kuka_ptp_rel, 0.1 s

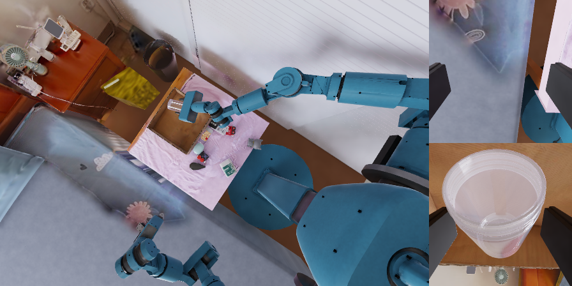R joints -27 106 -28 -28 -126 -33 63, 709 -78 53, 60 16 -79, -29 96 -3, 63. L joints -118 -87 105 -109 -12 133 -23, 467 427 188, 2 0 -100, 3 -100 0, 72. Camera 429 21 1052, 3 -4 -100, -83 -56 0

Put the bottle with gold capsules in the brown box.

R: PTP_REL {A1 2.59, A2 -2.13, A3 -0.59, A4 -6.92, A5 -1.43, A6 -2.83, A7 3.16}
R: GRIP(62.3)
